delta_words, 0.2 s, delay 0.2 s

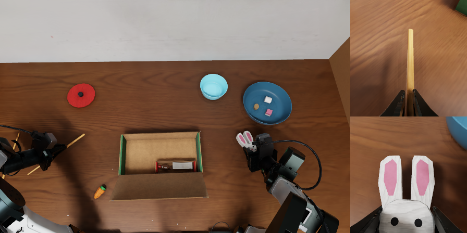R 297 853 249, -26 62 74, 95 5 29, 43. L -414 840 244, 62 61 49, 65 -5 -76, 7. Camera 896, 1 91 41, 100 -1 0

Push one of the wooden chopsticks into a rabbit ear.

R left 48 up 72 away 5 tipaway 4 ccw 17 tipright 1 close 43 L right 94 up 67 away 17 tipaway 2 cw 14 tipleft 1 close 7
